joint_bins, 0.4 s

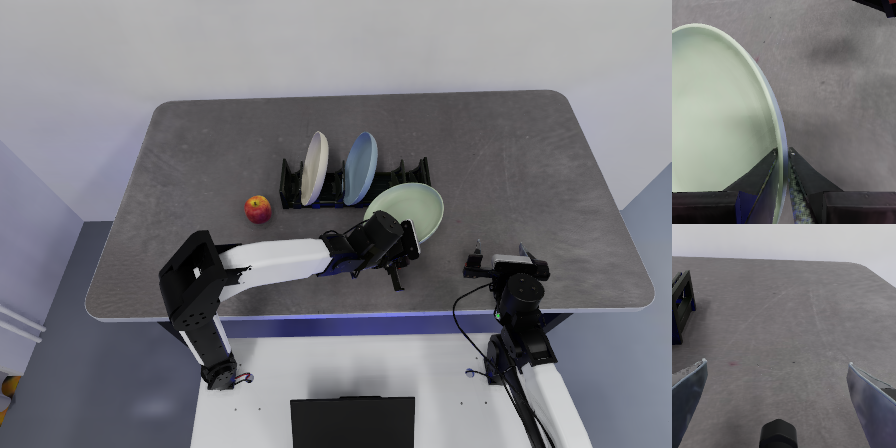R joints 8 1 1 -10 16 1, 238 -316 119, 97 -15 -21, -14 -99 2, 85. L joints -63 97 64 -8 -8 28, 236 -108 130, 44 -61 -66, -89 -21 -41, 5. Camera -193 31 904, 54 2 -84, -1 -100 -3

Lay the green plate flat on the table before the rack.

128 128 128 128 128 128 255 123 118 105 125 122 155 0
